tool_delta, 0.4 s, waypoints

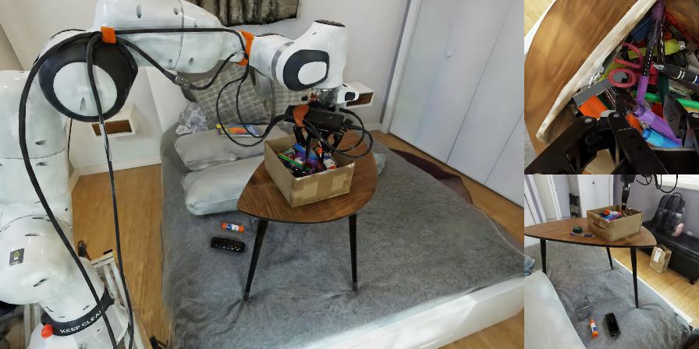R 151 428 682, 2 100 4, -88 0 47, 36. Camera 552, -1 58 81, 100 1 0

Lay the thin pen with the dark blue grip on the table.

R513509505500505514501
